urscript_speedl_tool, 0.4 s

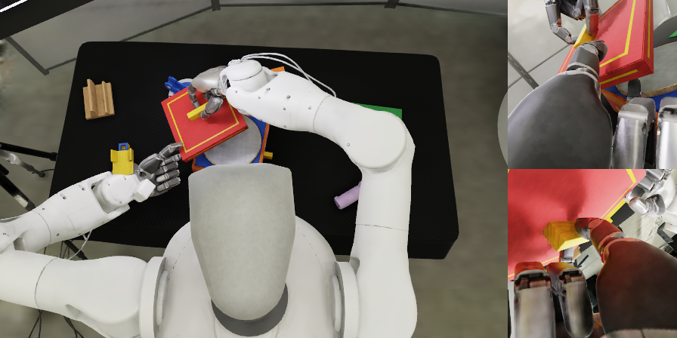R -144 1015 491, -30 92 -27, 39 -14 -91, 14, tips -39 -85 195, -38 -105 196, -22 -79 98, -2 -81 91, 17 -86 81. L -185 1058 399, 83 -31 46, 32 95 5, 48, tips -47 69 197, -47 128 198, -24 80 97, -4 80 92, 15 86 82. Camera 1218, 0 95 31, 100 0 0

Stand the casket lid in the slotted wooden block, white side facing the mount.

speedl(in_tool([0.000, 0.000, 0.001, 0.00, 0.00, 0.00]), a=5) # right
rq_move(255) # right
set_thumb([0.000, 0.000, 0.000]) # right
set_index([0.000, 0.000, 0.000]) # right
set_middle([0.000, 0.000, 0.000]) # right
set_ring([0.000, 0.000, 0.000]) # right
set_little([0.000, 0.000, 0.000]) # right
speedl(in_tool([-0.035, -0.016, 0.024, 0.01, 0.00, 0.01]), a=5) # left
rq_move(255) # left
set_thumb([0.025, 0.053, -0.021]) # left
set_index([0.022, -0.070, -0.023]) # left
set_middle([0.000, 0.000, 0.000]) # left
set_ring([0.000, 0.000, 0.000]) # left
set_little([0.000, 0.000, 0.000]) # left
